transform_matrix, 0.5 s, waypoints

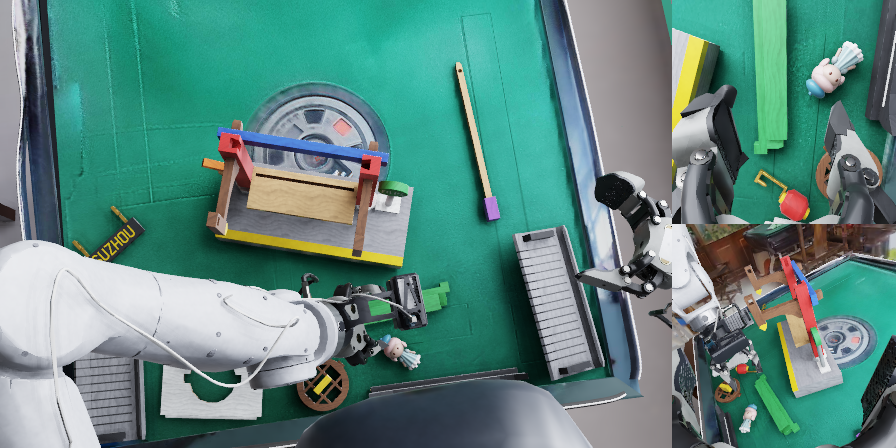R 322 -262 336, 47 88 1, 85 -45 -28, 120. L 253 -27 98, 6 -51 -86, -100 -7 -3, 58. Camera 216 33 1147, 17 -2 -98, -13 -99 0
right matrix: 0.240 0.851 0.467 0.322 -0.137 -0.446 0.884 -0.262 0.961 -0.277 0.010 0.336; gripper: 0.120
left matrix: 0.050 -0.997 0.061 0.253 -0.854 -0.074 -0.514 -0.027 0.517 -0.027 -0.855 0.098; gripper: 0.058

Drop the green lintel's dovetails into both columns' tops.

right matrix: 0.231 0.852 0.469 0.323 -0.139 -0.448 0.883 -0.262 0.963 -0.270 0.015 0.337; gripper: 0.121
left matrix: 0.043 -0.997 0.065 0.272 -0.867 -0.069 -0.494 -0.060 0.497 -0.035 -0.867 0.054; gripper: 0.056
